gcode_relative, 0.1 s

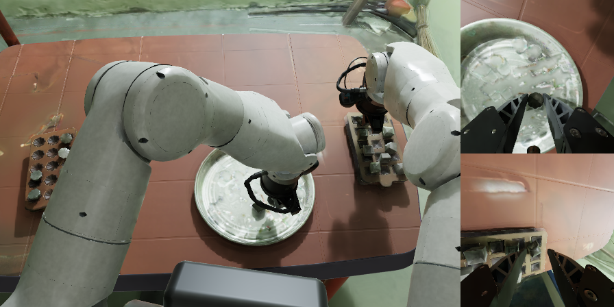R 634 -250 77, 31 -2 -95, 94 18 30, 39. L 385 -42 44, 0 0 -100, -84 -54 0, 26. Camera 5 2 856, 51 7 -85, 14 -99 0

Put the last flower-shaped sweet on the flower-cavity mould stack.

T1 G91 G1 X-18.4 Y16.4 Z1.6 A0.8 B1.0 C-3.5 S40.0
T2 G91 G1 X0.6 Y19.6 Z11.5 A-0.2 B-0.1 C-0.1 S0.0
